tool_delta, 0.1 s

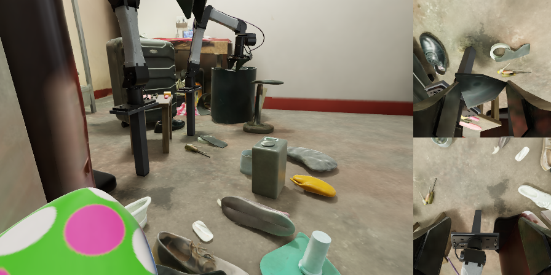R -36 -119 758, 45 88 -14, -31 1 -95, 87. L 173 73 1498, -3 99 12, 65 11 -75, 56. Camera 490, 0 34 94, 100 0 0

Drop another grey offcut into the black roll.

R500500500 L528465480500505497460
